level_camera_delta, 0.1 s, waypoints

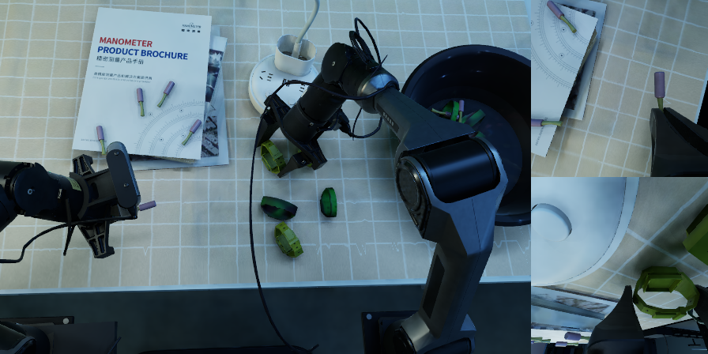R 86 821 308, -40 87 -30, 57 -2 -82, 61. L -150 749 184, 39 92 12, 31 -1 -95, 5. Camera 851, 8 95 31, 100 -9 0

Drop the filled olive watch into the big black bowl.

R498481498501501500489 L499501499500500499495
